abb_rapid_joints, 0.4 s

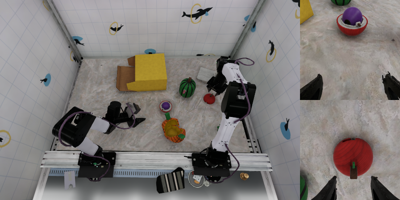R joints -7 119 96 -68 0 34, 391 -363 77, -1 1 -100, -67 -74 0, 41. L joints -27 91 16 43 36 15, 248 77 58, 37 -82 -44, -90 -44 7, 71. Camera -165 -14 946, 50 4 -87, 2 -100 -3
T_ROB_R: MoveAbsJ [-6.9,119.0,96.5,-68.0,-0.2,33.8], vmax, fine, tool0;
T_ROB_R: g_MoveTo 41.0;
T_ROB_L: MoveAbsJ [-26.6,91.0,15.6,43.0,35.9,15.1], vmax, fine, tool0;
T_ROB_L: g_MoveTo 70.6;

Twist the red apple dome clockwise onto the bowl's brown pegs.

T_ROB_R: MoveAbsJ [-7.0,119.3,93.8,-64.3,-0.3,32.7], vmax, fine, tool0;
T_ROB_L: MoveAbsJ [-34.5,112.5,22.5,70.5,29.0,8.3], vmax, fine, tool0;
T_ROB_L: g_MoveTo 84.3;
